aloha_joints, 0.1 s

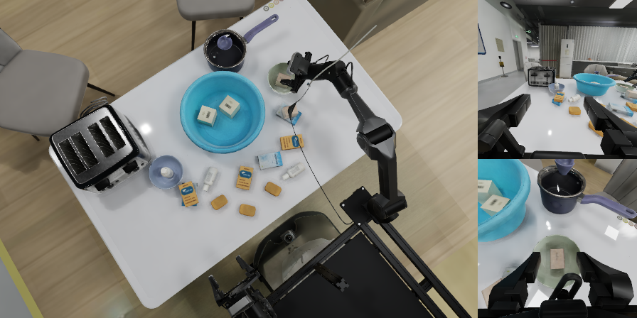R joints -10 136 -126 29 49 -52, 604 -321 115, 58 29 -76, 52 -85 7, 59. L joints -3 3 0 0 4 -4, 184 282 203, 100 -4 1, -4 -100 -1, 88. Camera 299 137 1258, 13 -10 -99, -61 -80 0
[-0.052, 0.056, 0.001, 0.008, 0.070, -0.076, 1.00, -0.180, 2.375, -2.195, 0.511, 0.859, -0.914, 0.67]

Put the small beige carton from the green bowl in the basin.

[-0.052, 0.056, 0.001, 0.008, 0.070, -0.076, 1.00, -0.204, 2.414, -2.210, 0.573, 0.911, -0.960, 0.66]
